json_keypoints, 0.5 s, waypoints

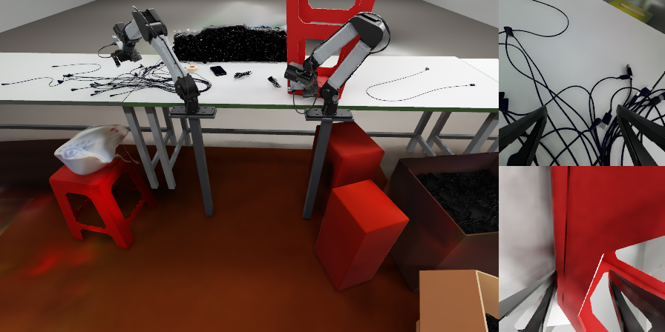R 187 -253 49, 77 -31 -56, 60 3 80, 71. L 408 773 84, 47 53 -70, 75 -66 0, 98. Camera -1057 -5 598, 76 4 -65, 5 -100 -1
{"right": {"points": [94.4, -216.5, 116.2, 159.6, -254.9, 12.6, 213.9, -252.0, 85.8]}, "left": {"points": [351.1, 709.1, 169.0, 452.0, 733.5, 84.7, 363.4, 811.8, 84.2]}}

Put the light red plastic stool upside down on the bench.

{"right": {"points": [32.1, -176.2, 162.4, 97.1, -200.3, 54.6, 151.3, -207.0, 126.6]}, "left": {"points": [351.1, 709.0, 169.1, 452.0, 733.5, 84.9, 363.5, 811.8, 84.5]}}
